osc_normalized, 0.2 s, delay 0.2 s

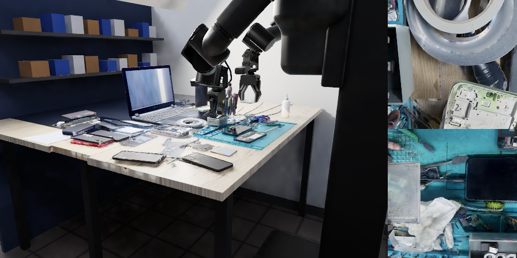R 269 -247 121, -1 0 -100, 100 -1 -1, 63. L 372 -112 61, 9 -22 -97, -2 -97 22, 51. Camera -266 1089 352, 52 -82 -26, -84 -54 0

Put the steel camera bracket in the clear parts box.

[0.000, 0.000, 0.000, 0.000, 0.000, 0.000, -0.11, -0.004, -0.005, -0.002, -0.009, 0.004, 0.007, -0.25]
